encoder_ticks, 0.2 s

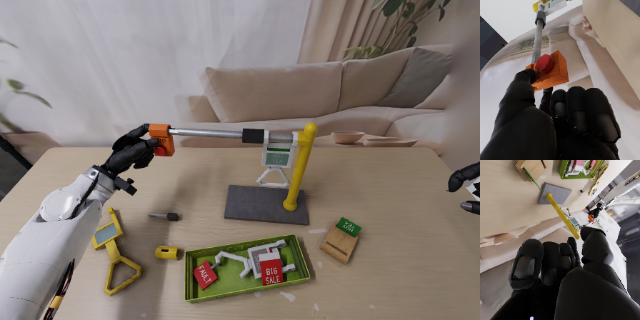R joints -112 -42 127 -90 17 -39 49, 381 -381 307, -1 96 -26, -100 -1 -1, 20, tips -8 -136 199, 10 -161 200, -4 -123 119, -5 -129 104, 21 -117 96. L joints 68 -70 -85 -57 -17 -26 -34, 585 197 272, 4 -84 54, 98 -7 -20, 24, tips -15 140 203, 5 167 191, -4 127 108, 4 136 94, 15 128 80. Camera 162 -9 622, 70 1 -72, 0 -100 -1
773,1565,3490,1022,2244,1608,2603,20,-8,-136,199,10,-161,200,-4,-123,119,-5,-129,104,21,-117,96,2817,1246,1079,1404,1852,1751,1666,24,-15,140,203,5,167,191,-4,127,108,4,136,94,15,128,80

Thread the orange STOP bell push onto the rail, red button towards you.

773,1565,3490,1022,2244,1608,2603,22,-7,-137,198,10,-161,199,-4,-123,119,-5,-129,104,21,-117,96,2824,1241,1084,1390,1860,1760,1679,0,-15,140,203,5,167,192,-4,127,108,4,136,94,15,128,80
